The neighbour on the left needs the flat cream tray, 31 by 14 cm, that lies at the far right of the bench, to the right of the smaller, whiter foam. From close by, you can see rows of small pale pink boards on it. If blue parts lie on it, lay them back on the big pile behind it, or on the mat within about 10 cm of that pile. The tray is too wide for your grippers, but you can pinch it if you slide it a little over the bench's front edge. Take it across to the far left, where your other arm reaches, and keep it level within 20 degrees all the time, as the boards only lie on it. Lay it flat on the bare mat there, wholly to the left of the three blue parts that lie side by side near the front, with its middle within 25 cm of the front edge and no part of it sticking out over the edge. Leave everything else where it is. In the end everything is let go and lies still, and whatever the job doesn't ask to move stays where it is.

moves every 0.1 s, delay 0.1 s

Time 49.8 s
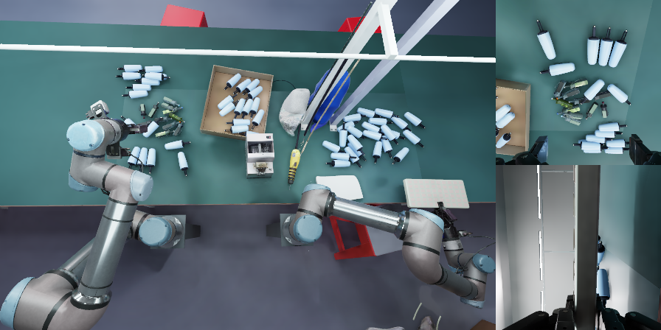C575 R756800285485500599499600500022 L405723346498589546400499498087

R477473501
R477473501
R477473502
R478473502
R478473502
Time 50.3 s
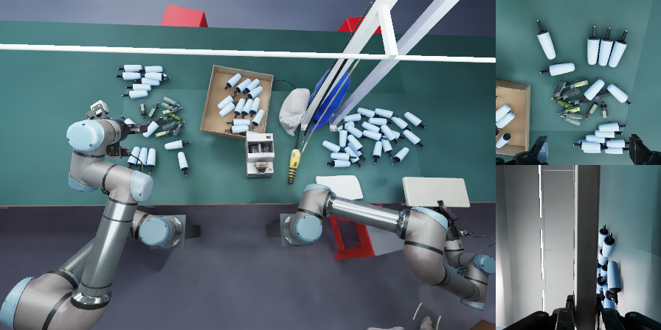C575 R749792286485500599499600500022 L405723346498589546400499498087

R478473501
R478474501
R478474501
R478474501
R483481501
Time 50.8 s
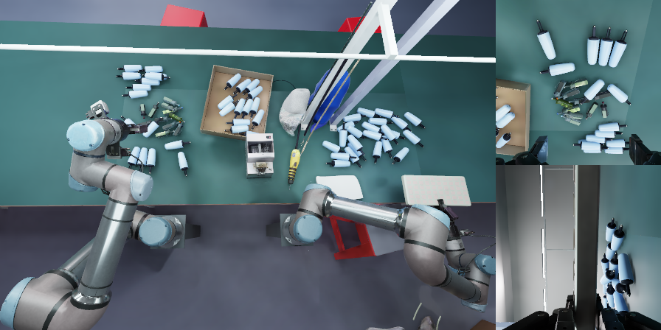C575 R743783287485500599499600500022 L405723346498589546400499498087

R488487500
R493493500
R497497499
R499499499
hold
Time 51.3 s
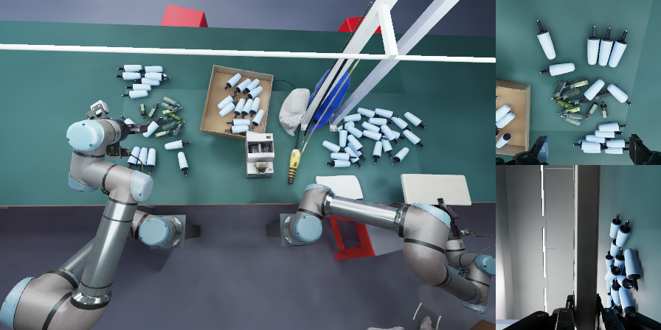C575 R739779287485500599499600500022 L405723346498589546400499498087

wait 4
R496498505
R484491521500496500490
R463479544500491500490
R435465572500485500490
R404454596500479500490
R416461581500482500490
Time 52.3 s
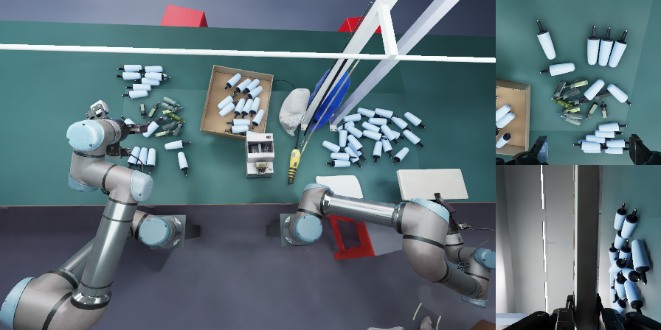C575 R732775295479500598499600500022 L405723346498589546400499498087

R390456592500478500490
R414468568500483500490
R382462579500478500490
R407472559500483500490
R369467570500477500490
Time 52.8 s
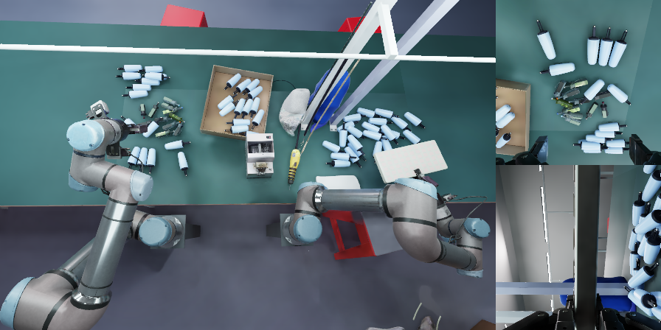C575 R702763319459500591499600500022 L405723346498589546400499498087

R396475552500482500490
R356472558500477500490
R386479543500482500490
R347479544500476500490
R381485531500481500490
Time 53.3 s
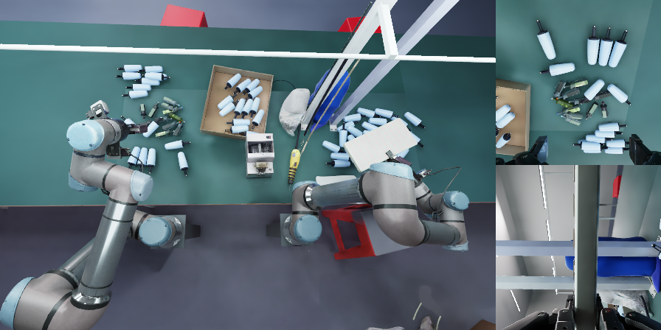C575 R666755336441500581499600500022 L405723346498589546400499498087

R344487527500476500490
R380491517500482500490
R348494510500477500490
R383497504500482500490
R357501495500478500490
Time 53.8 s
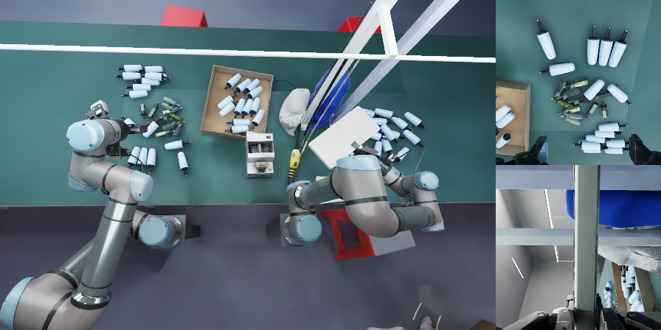C575 R625751343425500566500600500022 L405723346498589546400499498087

R391502493500483500490
R371507483500480500490
R363511474500479500490
R389510477500483500490
R391513471500483500490
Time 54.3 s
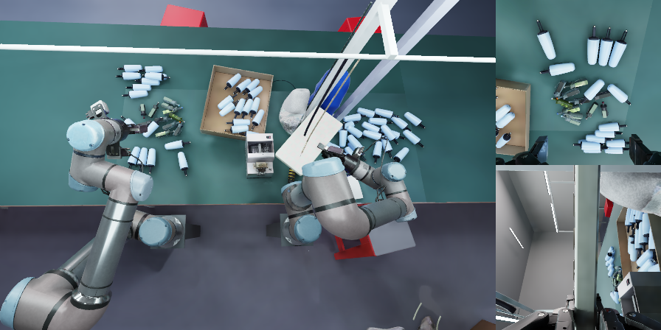C575 R587752339413500550500600500022 L405723346498589546400499498087

R406514470500485500490
R424512474500487500490
R447509480500491500490
R467506487500494500490
R482503493500497500490
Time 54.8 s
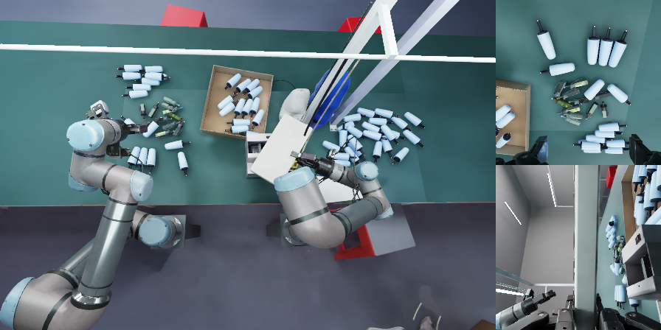C575 R561755331407500537500600500022 L405723346498589546400499498087

R491502497
R495501498
R497501499
hold
hold
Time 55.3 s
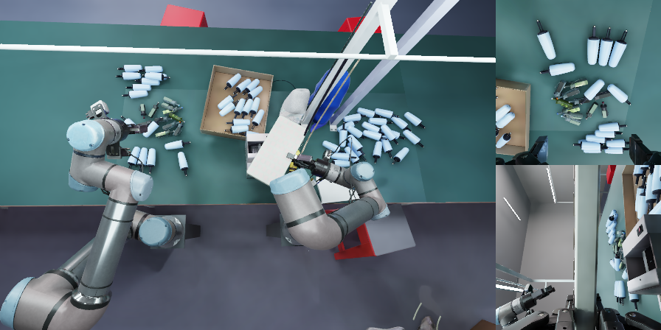C575 R558756329406500535500600500022 L405723346498589546400499498087

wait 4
L503502500499500499500
L510507500495499498500
L522514500489499495500
L537523499481497492500
L552531496472495490500
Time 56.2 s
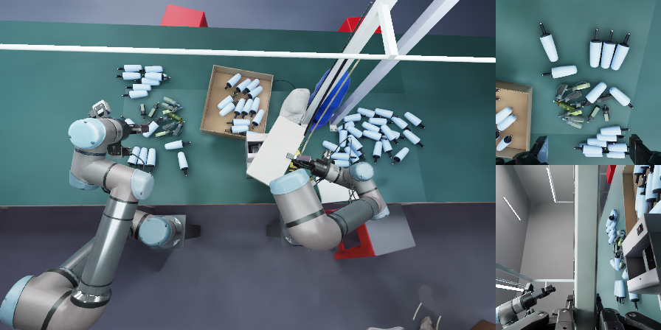C575 R558756329406500535500600500022 L407725346499590543400501497087

L565537491464492488500
L577541485455488488500
L587541478448484489500
L596538471441479491500
L602532466436474496500
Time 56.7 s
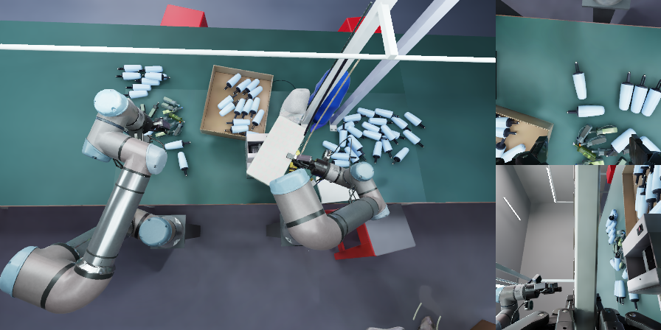C575 R558756329406500535500600500022 L426736343510599506402510486087

L607524462432469501500
L611516463429466509500
L614508466427463516500
L618503473427461524500
L620500481428461531500
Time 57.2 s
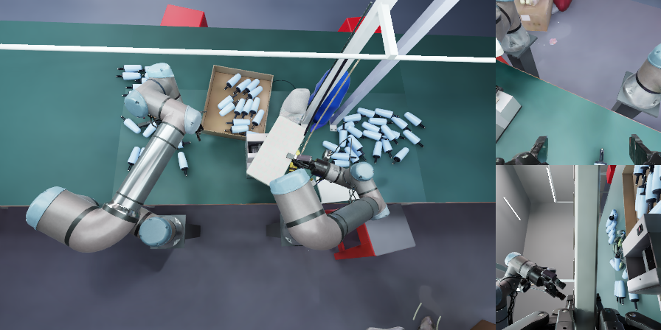C575 R558756329406500535500600500022 L459744333519581444412489454087

L622501490430462537500
L622505499433464542500
L619511507438467545500
L615518513443471547500
L607525517449474546500
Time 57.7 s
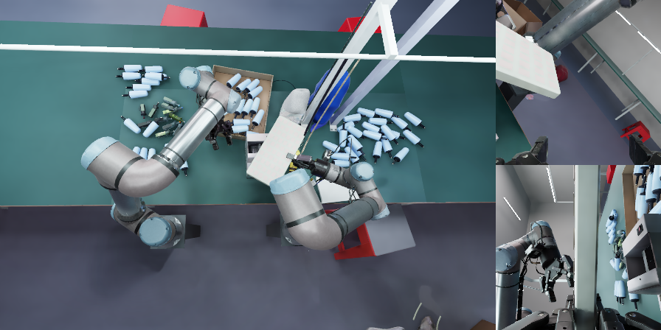C575 R558756329406500535500600500022 L495744331528532410447427457087

L597530518455478543500
L583532517462482538500
L567530514470486532500
L549525510478490523500
L531517507486494515500
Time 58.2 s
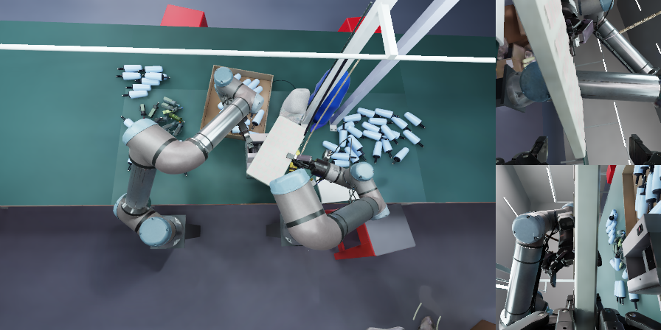C575 R558756329406500535500600500022 L522752337542504409489401491087

L518511504492497509500
L510506502496499505500
L505503501498499502500
L503502500
hold
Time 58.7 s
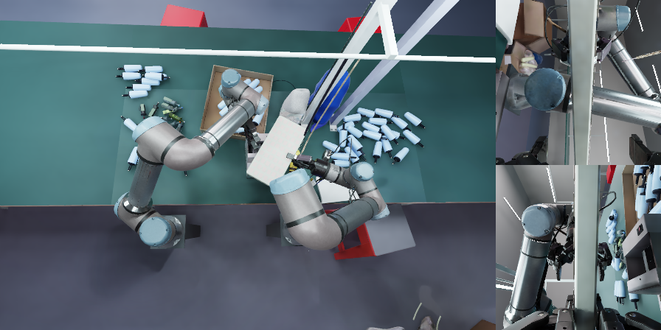C575 R558756329406500535500600500022 L528756338545500411499400500087

hold
hold
hold
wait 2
L501500496500500500460
L503500493500500500460
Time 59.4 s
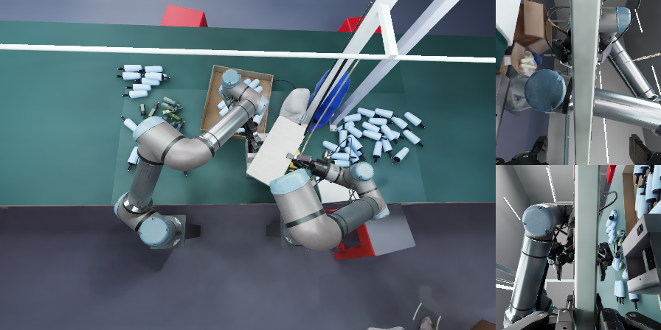C575 R558756329406500535500600500022 L528756338545499411499400500087

L504500490500500500460
L505499489
L505499488501500500473
L505499489501500500487
L505499489
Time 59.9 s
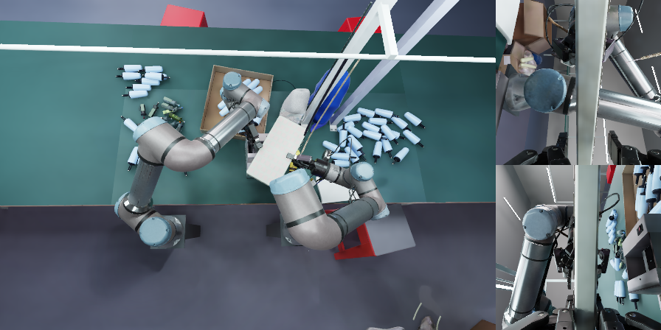C575 R558756329406500535500600500022 L529757336545499411500400501047

L504499490
L504499491
L504498492
L503498493
L503498493
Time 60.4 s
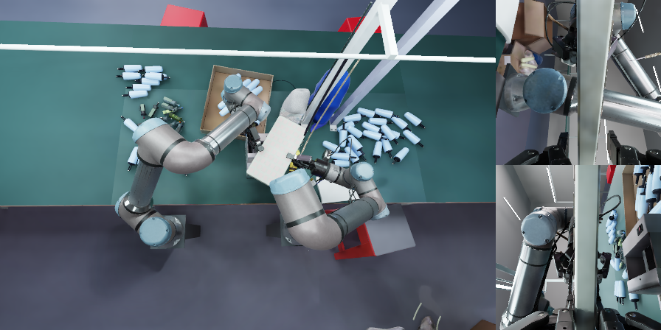C575 R558756329406500535500600500022 L531757333545500411500400500045

L502498494
L502498494
L502498495
L502498495
L502498496
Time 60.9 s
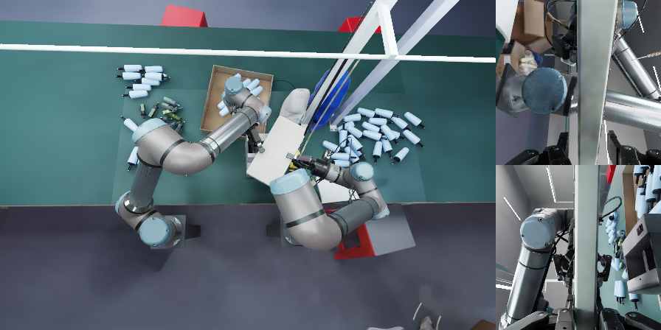C575 R558756329406500535500600500022 L532757331545500411500400500045

L502498496
L502498496
L502498496
L502498496
L501498496
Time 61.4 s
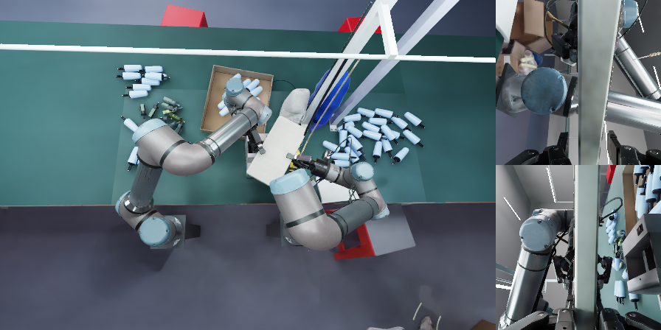C575 R558756329406500535500600500022 L532757330545500411500400500045

L501498497
L501498497
L501498497
L501498498500500500460
L501497498500500500460
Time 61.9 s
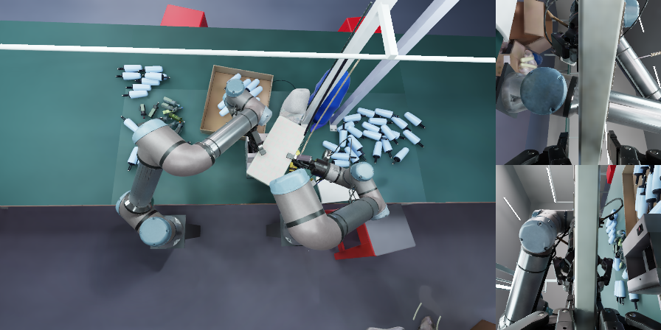C575 R558756329406500535500600500022 L533757329545500411500400500045

L501497499500500500460
L500497499
L500498499500500500470
L500498499500500500478
L500498499500500500478
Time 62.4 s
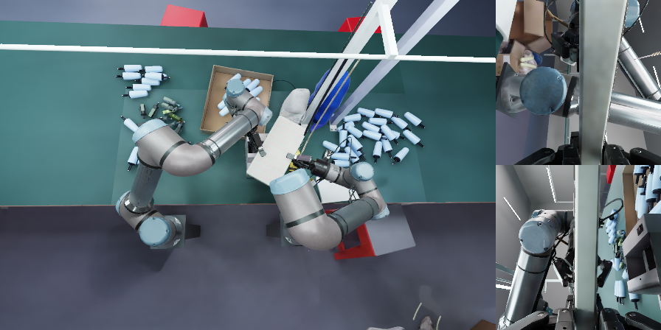C575 R558756329406500535500600500022 L533757328545500411500400501022

L500498499500500500478
hold
hold
hold
R501500500500500500529
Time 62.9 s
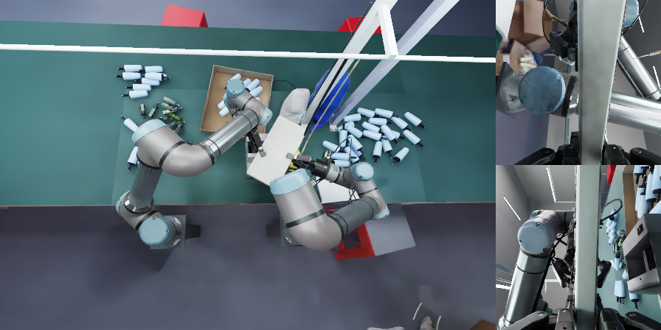C575 R558756329406500535500600499022 L533756328545500411500400501022

R501500500500500500529
R501500500500500500529
R501500500500500500529
R506500498500500500526
R510500496500500500510
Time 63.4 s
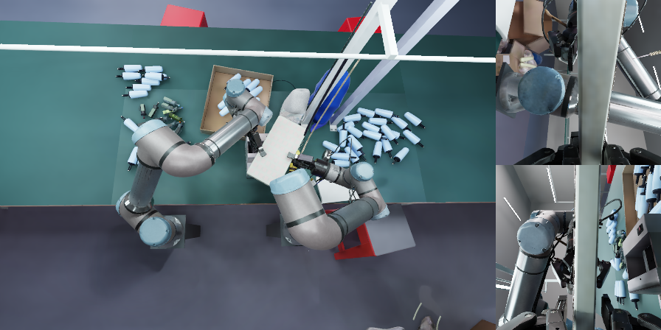C575 R558756329406500535500600499045 L533756328545500411500400500022

R513500495
R513500495
R513500495
R512500495
R511500496
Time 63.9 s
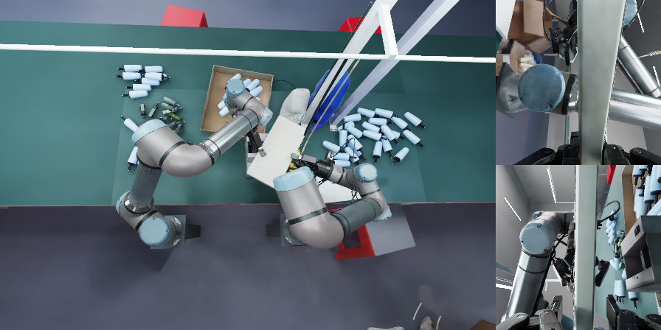C575 R561756328406500535500600499050 L533756328545500411500400500022

R511500496
R510500496
R509500496
R508500497
R507500497
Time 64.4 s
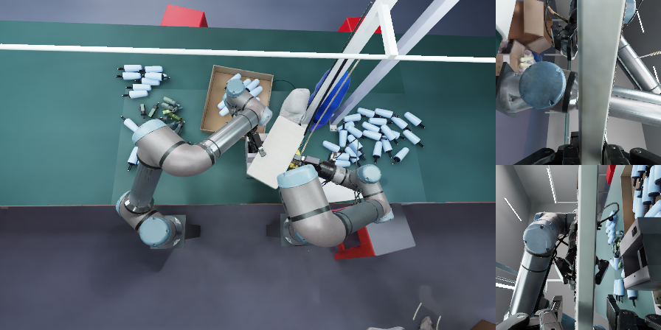C575 R564756327406500535500600499050 L533757328545500411500400501022

R506500498
R506500498
R506500498
R505500498
R505500498
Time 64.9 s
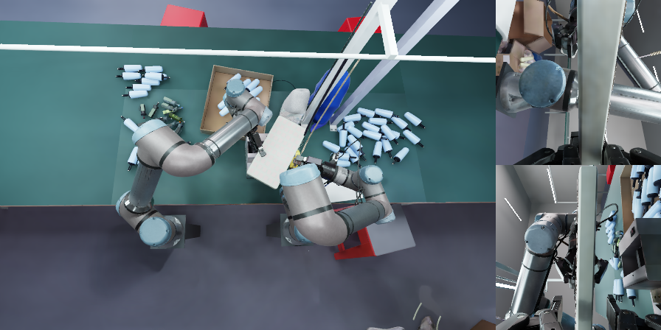C575 R566756326406500535500600499050 L533757328545500411500400501022

R504500498
R504500498
R504500498
R504500499
R504500499
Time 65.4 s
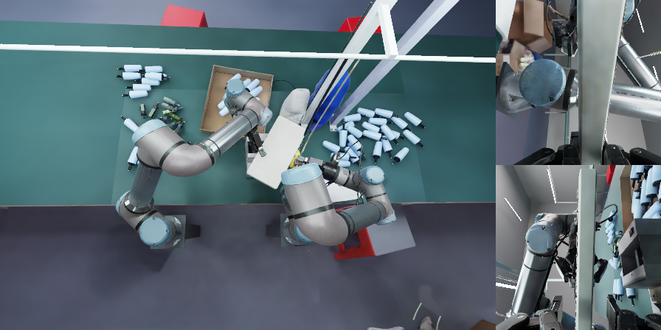C575 R568756325406500535500600499050 L533757328545500411500400501022

R504500499
R504500499
R504500498
R503500499
R502500499
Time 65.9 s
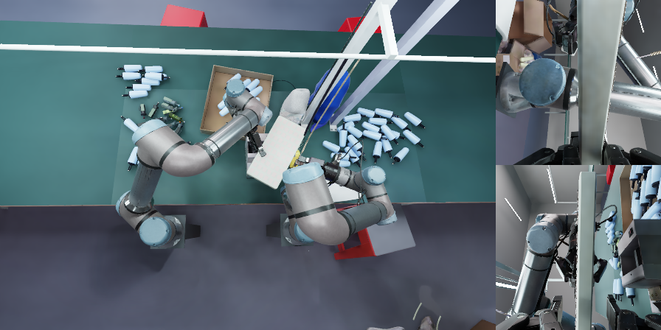C575 R569756325406500535500600499050 L533757328545500411500400501022

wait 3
L498501503
L492502510501498500490
L483505521501495500490
L470508535500491500490
L455511549500487500490
L439514561500483500490
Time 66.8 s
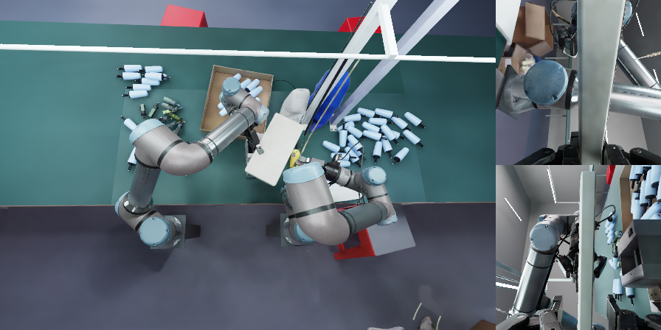C575 R569756325406500535500600499050 L530757332549500413500400500022

L422518571500480500490
L405521578500476500490
L422517561500481500490
L409520563500478500490
L394522562500476500490
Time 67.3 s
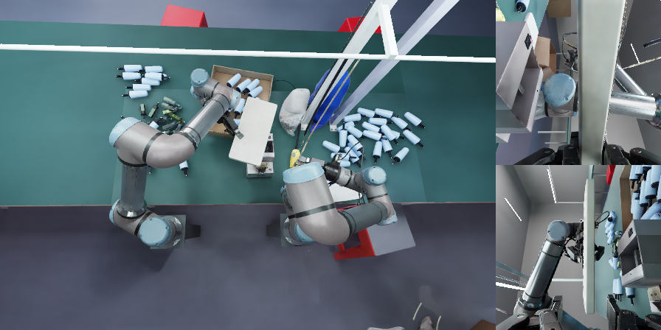C575 R569756325406500535500600499050 L507762352565500424500400500022

L413519549500480500490
L393522550500476500490
L375524547499473500490
L396520536499478500490
L376523533499474500490
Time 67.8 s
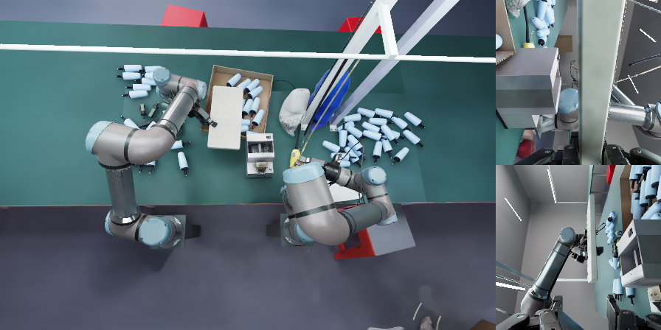C575 R569756325406500535500600499050 L476767368582500442500400500022

L359526525500471500490
L384522518500476500490
L366525509500472500490
L401519503500479500490
L380522494500474500490
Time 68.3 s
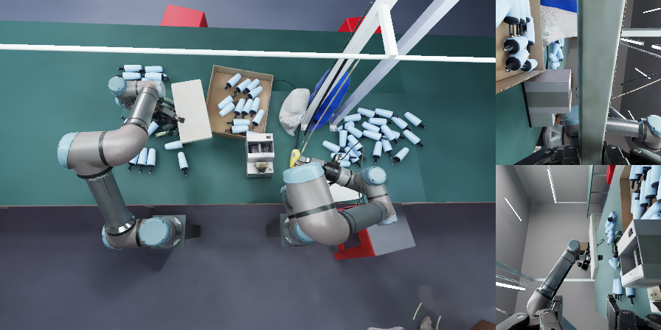C575 R569756325406500535500600499050 L439774374594500466500400500022

L362525482500470500490
L386521482499475500490
L370524468499471500490
L406518473499479500490
L390521458500474500490
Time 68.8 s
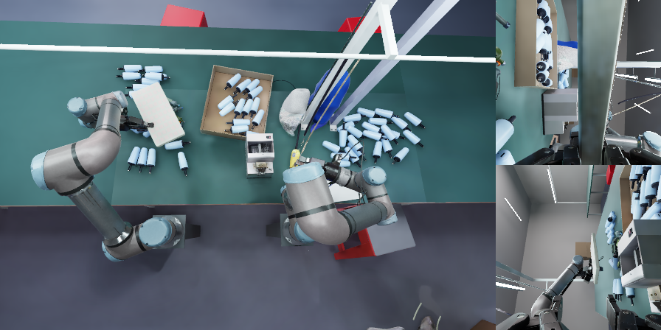C575 R569756325406500535500600499050 L403780370600500493500400500022

L379524442500470499490
L401520450500475499490
L393522434500472499490
L393524421500469500490
L416519434500475500490
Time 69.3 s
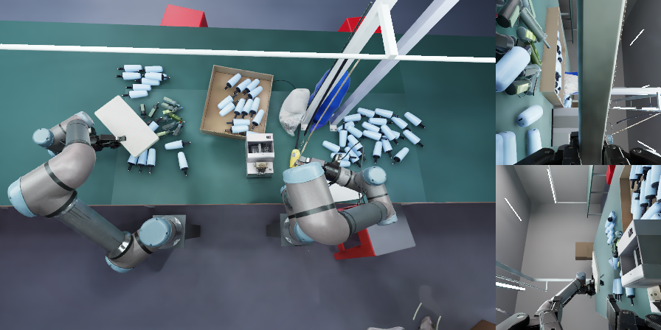C575 R569756325406500535500600499050 L371786354598500520500400499022

L414521420500473500490
L418522410499471500490
L437518426499477500490
L438519415499475499490
L443519409500474499490
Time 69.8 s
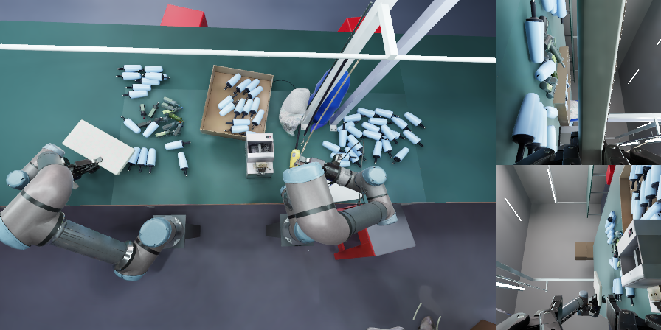C575 R569756325406500535500600499050 L346791330588500547500400500022

L445520400500472499490
L451520395500471500490
L459520397500472500490
L469518404500474500490
L477516415500477500490
